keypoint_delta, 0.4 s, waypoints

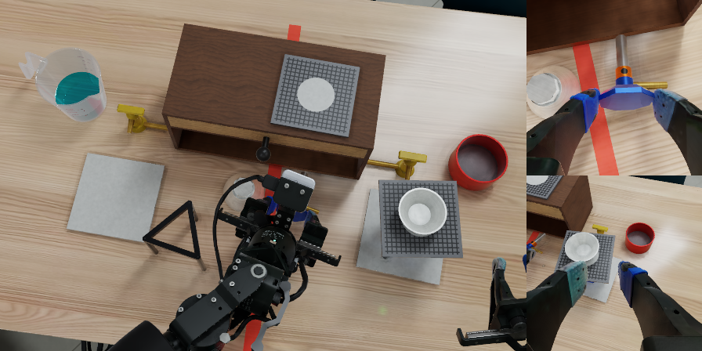R 261 649 119, -9 50 86, 99 0 10, 25. L 41 851 230, 26 72 65, 92 1 -38, 44. Camera 899, 0 95 31, 100 0 0

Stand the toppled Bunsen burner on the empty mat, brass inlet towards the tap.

R500500500496500500505500500 L501485499464495520545496486
